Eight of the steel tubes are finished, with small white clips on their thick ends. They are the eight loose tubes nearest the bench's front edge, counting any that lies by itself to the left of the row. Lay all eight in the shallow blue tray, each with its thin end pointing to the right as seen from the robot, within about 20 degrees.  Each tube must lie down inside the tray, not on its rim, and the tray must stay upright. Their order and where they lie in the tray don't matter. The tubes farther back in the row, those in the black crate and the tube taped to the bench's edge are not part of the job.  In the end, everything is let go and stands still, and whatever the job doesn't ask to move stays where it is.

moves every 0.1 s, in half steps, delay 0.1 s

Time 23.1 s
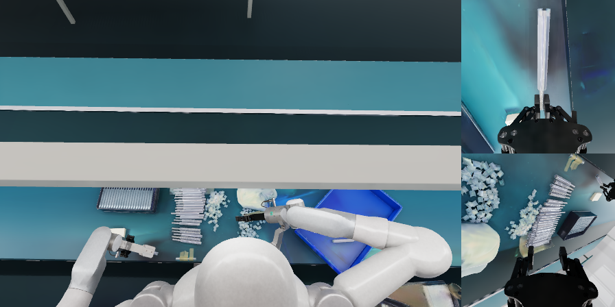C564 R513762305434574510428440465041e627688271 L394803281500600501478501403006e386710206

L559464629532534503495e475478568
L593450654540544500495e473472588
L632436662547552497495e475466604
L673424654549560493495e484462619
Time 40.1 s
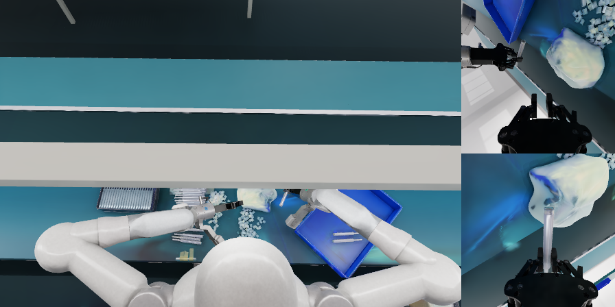C564 R568776337472588537417458537012e635692254 L512757319577554534439578513014e391691274

R719548480475576489490e517520435
R688546434472570495490e510520437
R715558377458588498490e508524424
R713564341454594501490e504528416
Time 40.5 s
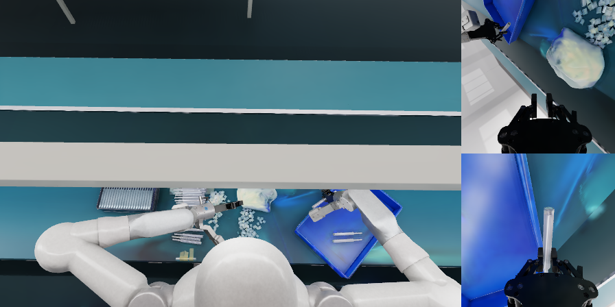C564 R608785331495596527445475580012e638695243 L512757319577554534439578513014e391691274

R633548355463572506490e500522436
R572528405477544506490e498516460
R525508468494516503490e500508484
R504498500
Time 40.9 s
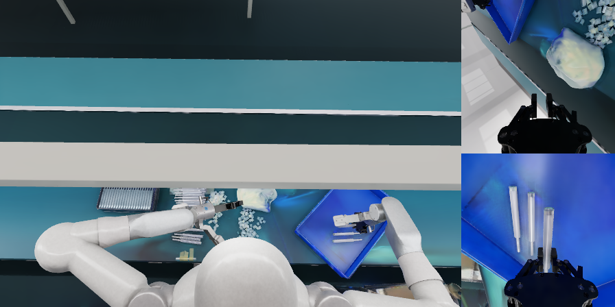C564 R641796303500600500494500600012e638700229 L512757319577554534439578513014e391691274

hold
hold
hold
L493504505498496500500e500500500
L476518522492484503500e498500498
